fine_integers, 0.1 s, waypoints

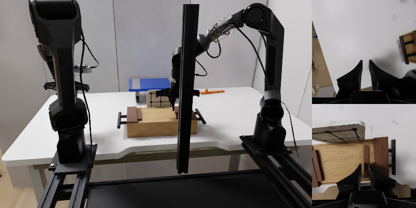R 203 -48 93, 26 -2 -96, -8 -100 0, 18. L 227 351 130, 33 -9 -94, -26 -97 0, 17. Camera -617 126 475, 91 -10 -40, -11 -99 0
20313,-4775,9259,31030,-1220,4170,1754,22655,35094,12993,30225,-3934,5307,1686

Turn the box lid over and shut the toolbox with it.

20293,-4956,11996,31078,-1219,4349,1707,22640,35090,13010,30250,-4018,5394,1714
